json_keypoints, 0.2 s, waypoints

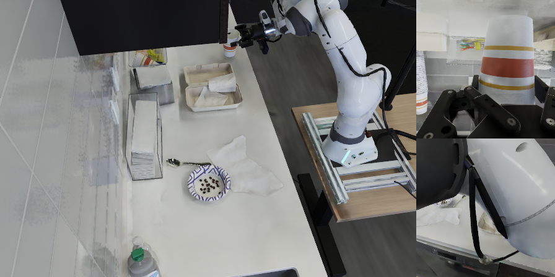R 371 -596 274, 98 4 -20, -5 100 -3, 79. Camera 651 839 1284, -8 -63 -77, -99 12 0
{"arm": {"points": [253.2, -600.4, 298.4, 373.0, -644.9, 275.8, 368.3, -546.1, 273.0]}}

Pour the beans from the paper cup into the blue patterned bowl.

{"arm": {"points": [251.9, -593.6, 342.8, 372.2, -635.3, 317.7, 365.8, -536.5, 318.0]}}
